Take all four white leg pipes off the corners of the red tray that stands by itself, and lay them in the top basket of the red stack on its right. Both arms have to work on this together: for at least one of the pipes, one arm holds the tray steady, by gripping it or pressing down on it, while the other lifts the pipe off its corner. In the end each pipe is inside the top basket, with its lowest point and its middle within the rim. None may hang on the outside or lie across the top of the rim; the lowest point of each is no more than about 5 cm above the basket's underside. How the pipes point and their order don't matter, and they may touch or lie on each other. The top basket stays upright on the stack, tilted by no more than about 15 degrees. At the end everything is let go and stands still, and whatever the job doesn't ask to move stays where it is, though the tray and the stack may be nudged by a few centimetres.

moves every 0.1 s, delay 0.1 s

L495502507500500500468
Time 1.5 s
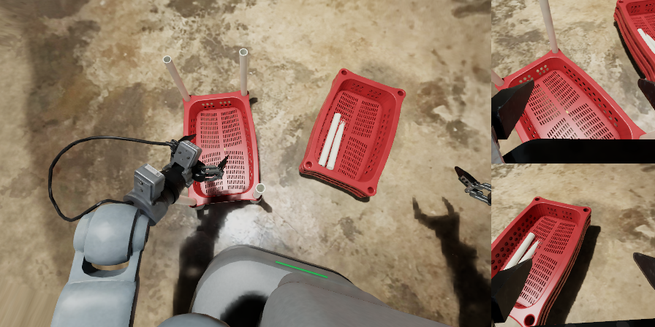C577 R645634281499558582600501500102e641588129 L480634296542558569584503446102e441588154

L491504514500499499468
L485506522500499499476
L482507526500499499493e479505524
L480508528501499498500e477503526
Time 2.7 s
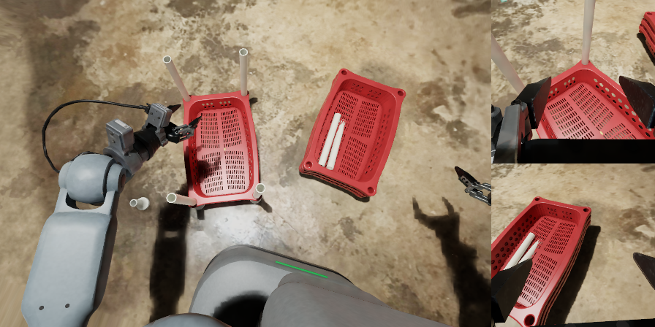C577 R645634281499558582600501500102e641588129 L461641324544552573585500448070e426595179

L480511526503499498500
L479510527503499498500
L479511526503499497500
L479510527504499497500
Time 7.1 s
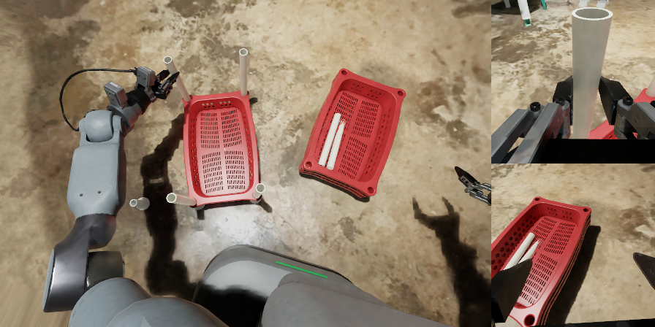C577 R645634281499558582600501500102e641588129 L442657368546534582587500451024e428608221

L499472501
L499471501
L500482500
L500493500
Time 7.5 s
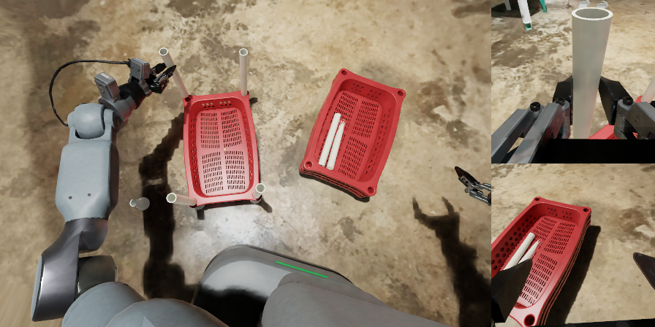C577 R645634281499558582600501500102e641588129 L442648369546534582587500451024e426606220

hold
hold
hold
R496501500500499500468 L508500498499502503490
R493502499501497501468 L518500496499505505490
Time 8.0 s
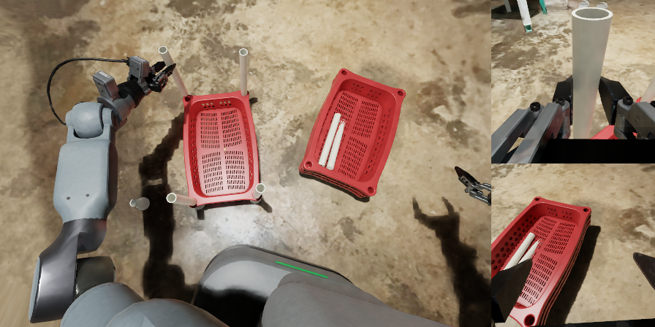C577 R645634281499558582600501500098e641587129 L443647368546535582587500451024e425605220

R488504499501496501476e514480499 L530499495499509508490
R489506498500496501493e518475500 L535500494498510509490
R486508496499495501500 L537499493497511509490
R486508496500495501500 L537500492498511509490
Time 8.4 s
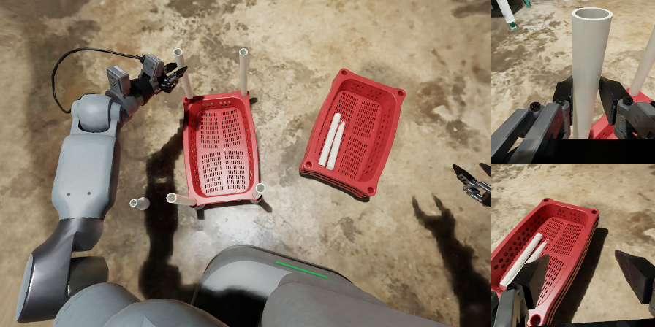C577 R641635281494556582600502506071e645582129 L454648366551542575580508441024e423603220

R486507497500495501500 L538500492499511509490
R487507497500495501500e511486502 L539501491498511509490
R487506497500495501500e512485503 L538501492498510509490
R487507496499495501500 L537500492499510509490
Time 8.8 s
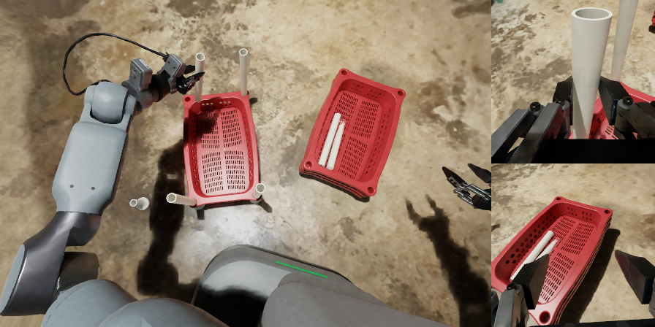C577 R635636281487555582599503513071e647578129 L468649363555552566569515430024e421599224

R486506497500496501500 L537502491499511509490
R487506497500496501500 L537502491500511509490
R486506496500495501500 L537502490500510509490
R487505497500495501500 L537503489499510508490
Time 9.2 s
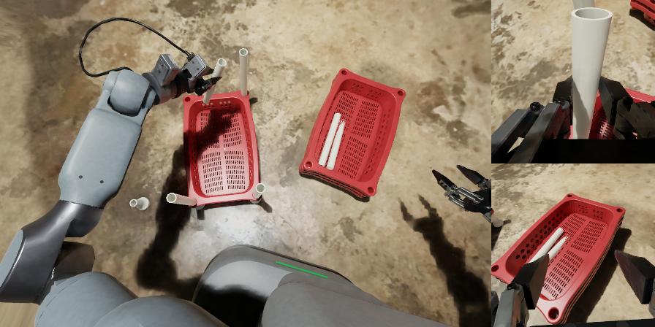C577 R630638280481555582598505519071e649576130 L481651359556560557556523421024e419597229

R487506497500495501500 L537502489500511508490
R487506497500495501500 L536503489500511509490
R487505497500495501500 L536503488501511509490
R487504498500495501500 L536502488501511508490
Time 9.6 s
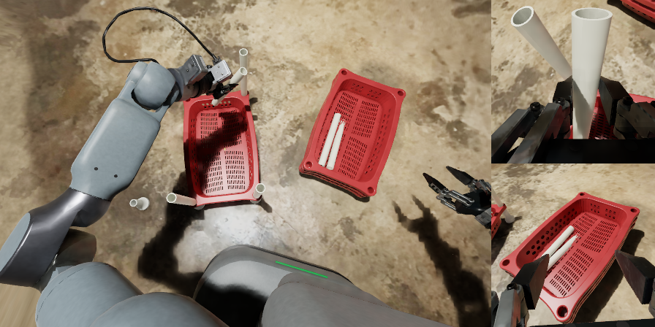C577 R624640278475554580596506526071e651575130 L495653355555568548541528413024e420596235

R487504498500495501500 L536504487501511508490
R487504498500495501500 L536504488501511508490
R487504497500495501500 L537504487502511507490
R487504497500495501500 L536503487502512507490
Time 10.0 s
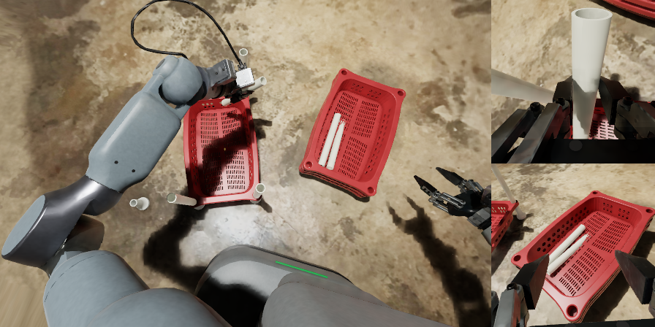C577 R619641278468553578594507533071e652574132 L508655350553574541524533409024e423596241

R487504497500495501500 L536505486502512508490
R487504497501495500500 L535504488503512508490
R488504497501495500500 L536505486503513507490
R487504497500495501500 L535505487503513508490
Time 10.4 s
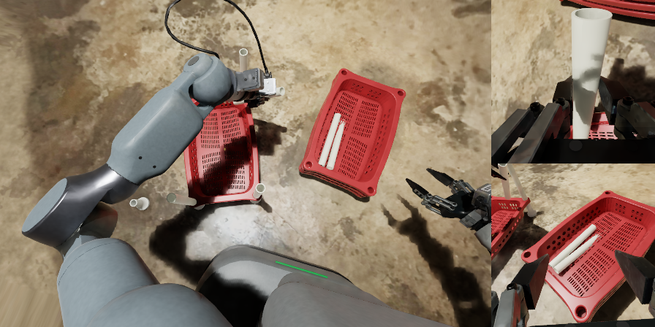C577 R614642276462552576591508540071e654573133 L522658345551579535505538408024e427598248

R487504497500495501500 L536505488504513508490
R487504497500495501500 L537504489505514507490
R487504496500495501500 L536506488505514508490
R488503497500495501500 L535506488505514508490
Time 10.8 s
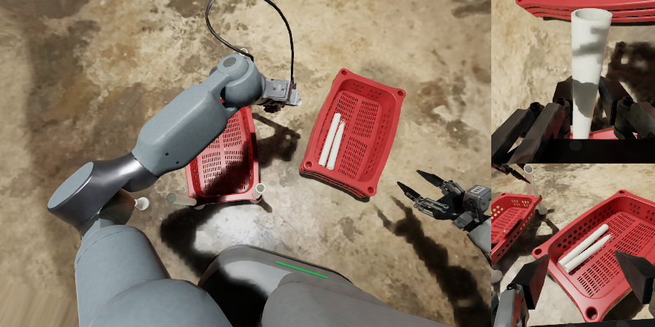C577 R608644275456552574588509546071e656573135 L535661341547582531483543411024e434599255

R488504496500494501500 L535506488505515508490
R488504497501494500500 L534507489506516508490
R488504497500495500500 L534508490506516507490e525507516
R488503496500495501500 L534509489506516507490e526507515
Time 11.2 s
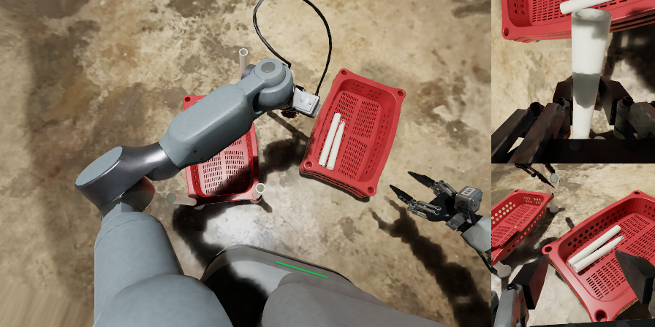C577 R603645273450551570584509553071e657573138 L549663336544585528459547421024e443601263

R489502496500495501500 L533509490506515507490
R490503496500496500500 L533509490506516508490
R490502497501496500500 L532510490507517507490
R490502496501496501500 L532510490507517507490
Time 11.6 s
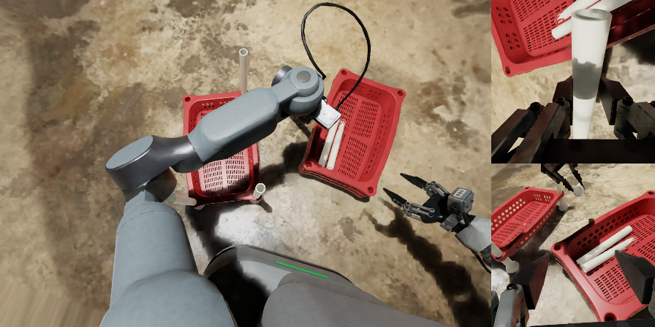C577 R599646272446550567581510558071e659573139 L563667332541587526438548438024e453603269

R492503497500496501500 L531512490507516507490
R493503497500496500500 L532511490507517507490
R495501498 L530512490507517506490
R496501498500498500500 L530512491507517506490
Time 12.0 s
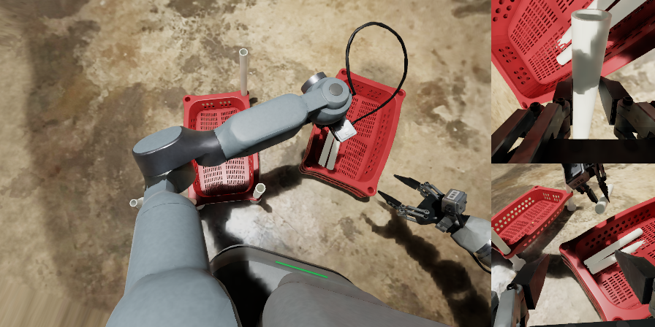C577 R595647271442549565578510562071e659574141 L576671328539589525421546460024e463603274

R497501499 L529514491507517506490
L529513491507517506490
L527515491506517506490
L527515492506518506490e528501505
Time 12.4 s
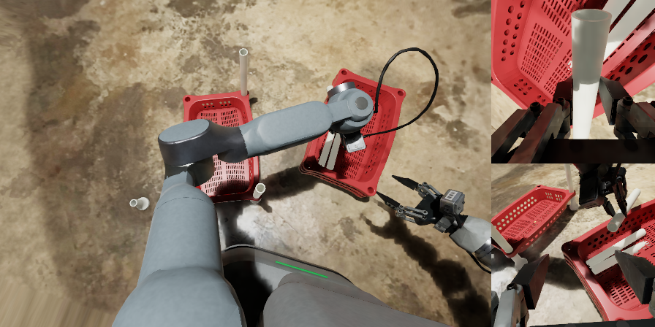C577 R594647270441549564577510563071e659574141 L588676324538589524410542486024e474603278

L525517493507518506490e527500504
L525518491506517505490
L523521491506517505490
L522523493506517506490
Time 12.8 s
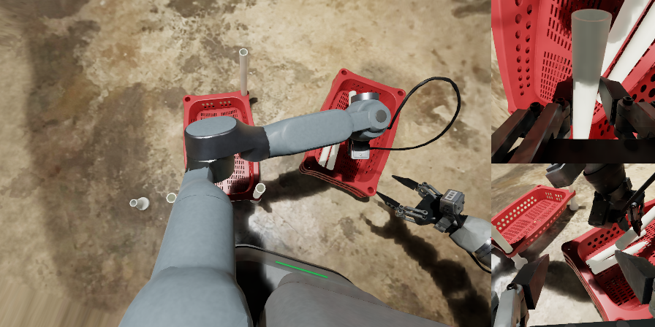C577 R594647270441549564577510564071e659574141 L600683320538590522407536513024e485602280

L519527493506515506490
L517528495505513504490
L510533496503510503490
L505534499503506503490
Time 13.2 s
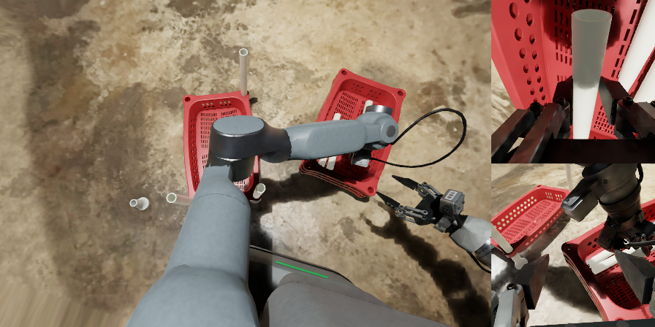C577 R594647270441549564577510564071e659574141 L609693316537590521411529535024e495602280

L500531500502503503490
L498528499
L497521502
L497516501
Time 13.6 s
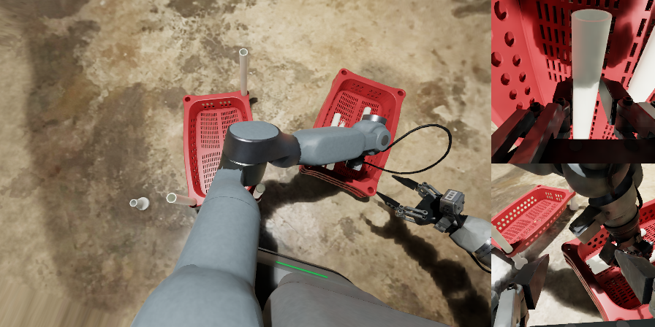C577 R594647270441549564577510564071e659574141 L610704316536591521412526540024e500603278

L499508500500499500516
L499503500500500500516
L500501500500500500514
L500501500500500500505
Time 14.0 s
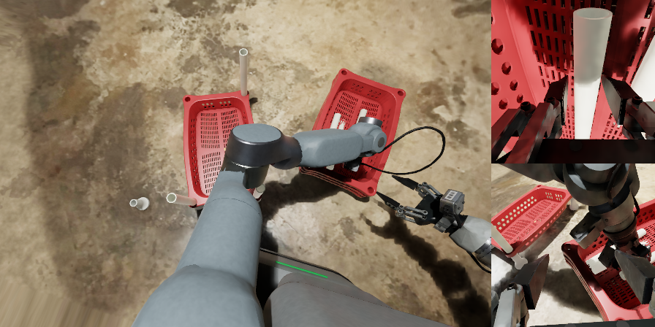C577 R594647270441549564577510564071e659574141 L609707316536591521412526539037e501604277

hold
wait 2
L499490501
L499482501
L502479501
